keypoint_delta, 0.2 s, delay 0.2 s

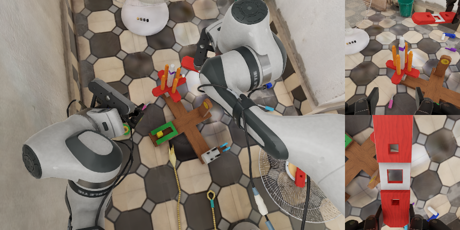R 224 671 365, 13 98 13, 26 -16 95, 41. L -72 654 246, 44 66 61, 81 0 -59, 60. Camera 1003, 8 95 30, 100 -8 0

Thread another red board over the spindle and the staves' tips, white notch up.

R443505539527491536492506462 L500500500504500497496500503
